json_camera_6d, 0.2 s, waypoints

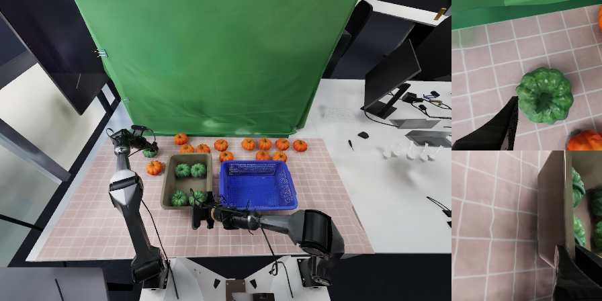R -104 247 779, -54 11 83, -4 -99 11, 12. L -428 -20 982, 9 17 98, 98 17 -12, 97. Camera 852, 3 -62 -78
{"right": {"position": [-0.104, 0.247, 0.779], "rotation": [-0.840, -0.025, -0.542, -0.041, -0.993, 0.109], "gripper": 0.012}, "left": {"position": [-0.428, -0.020, 0.982], "rotation": [0.185, -0.970, 0.156, 0.979, 0.167, -0.119], "gripper": 0.097}}

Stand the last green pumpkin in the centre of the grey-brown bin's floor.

{"right": {"position": [-0.105, 0.246, 0.779], "rotation": [-0.839, -0.023, -0.543, -0.042, -0.993, 0.108], "gripper": 0.006}, "left": {"position": [-0.438, -0.022, 0.989], "rotation": [0.179, -0.971, 0.156, 0.981, 0.164, -0.106], "gripper": 0.098}}
